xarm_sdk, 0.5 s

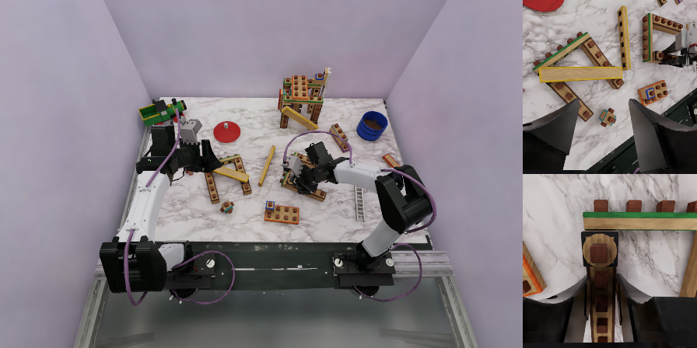R 285 -113 23, 20 47 -86, 92 -39 0, 31. L 296 216 198, 59 -55 -59, -37 -83 42, 66. Camera -161 69 939, 48 -3 -87, -1 -100 2
right.set_servo_cartesian([285.4, -113.5, 22.9, 179.8, -31.0, 67.2])
right.set_gripper_position(308)
left.set_servo_cartesian([295.6, 215.8, 197.6, 144.7, -44.0, 2.4])
left.set_gripper_position(646)

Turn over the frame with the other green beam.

right.set_servo_cartesian([283.7, -117.9, 21.3, 180.0, -30.0, 66.7])
right.set_gripper_position(0)
left.set_servo_cartesian([295.7, 215.8, 197.1, 144.7, -43.9, 2.4])
left.set_gripper_position(638)
